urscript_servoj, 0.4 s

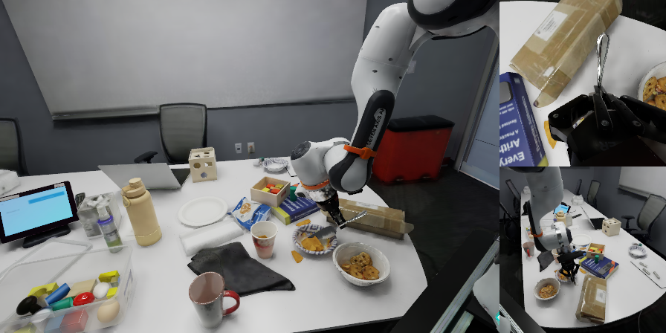R joints -10 32 14 -132 -54 138 -10, 426 -25 68, -16 -44 -88, -88 47 -7, 7. Camera 18 590 630, 77 -48 -42, -56 -83 -7
servoj([-0.1686, 0.5596, 0.2483, -2.3103, -0.9368, 2.4089, -0.1664])
rq_move(236)

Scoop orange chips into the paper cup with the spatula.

servoj([-0.2118, 0.5871, 0.2864, -2.2643, -0.8367, 2.3885, -0.2845])
rq_move(254)
